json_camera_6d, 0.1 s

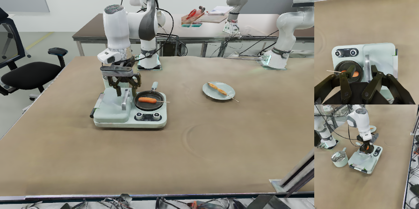R -144 -46 787, 1 78 62, -100 -4 6, 54. Camera 619, 0 -77 -64
{"arm": {"position": [-0.144, -0.046, 0.787], "rotation": [-0.072, 0.620, -0.781, -0.997, -0.036, 0.063], "gripper": 0.054}}

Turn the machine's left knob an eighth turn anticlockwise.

{"arm": {"position": [-0.097, -0.042, 0.777], "rotation": [-0.117, 0.631, -0.767, -0.993, -0.074, 0.090], "gripper": 0.054}}
